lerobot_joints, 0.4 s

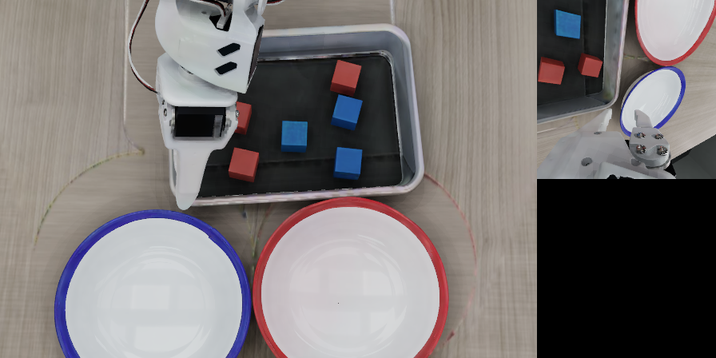R joints 14 -15 43 28 24, 235 -62 69, 53 -15 -83, 84 18 50, 23. Camera 375 -2 628, -24 0 -97, -1 100 0
{"j1.pos": 13.8, "j2.pos": -15.4, "j3.pos": 43.3, "j4.pos": 28.0, "j5.pos": 24.1, "grip.pos": 20}

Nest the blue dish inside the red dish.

{"j1.pos": 16.1, "j2.pos": -8.6, "j3.pos": 38.2, "j4.pos": 25.7, "j5.pos": 21.8, "grip.pos": 20}
